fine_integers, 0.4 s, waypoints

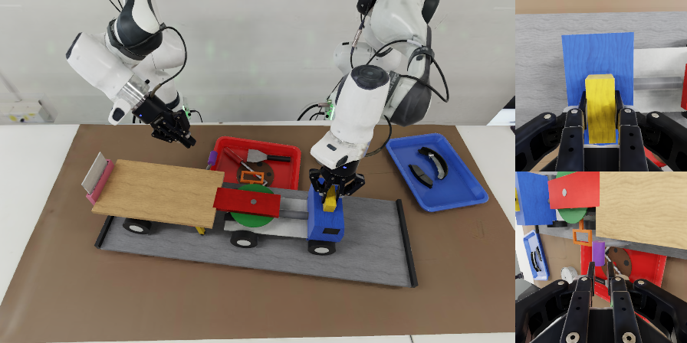R 470 -228 274, 20 65 -73, -11 -73 -67, 16. L 642 146 242, 18 -3 -98, -17 -99 -1, 28. Camera 1029 -78 907, -58 5 -81, 4 100 3
46957,-22834,27386,-23944,2230,-1869,1614,64212,14629,24232,31075,-2606,2913,2763

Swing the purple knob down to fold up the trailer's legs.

46446,-20909,24897,-23665,2376,-1812,1584,64212,14628,24232,31076,-2607,2914,43
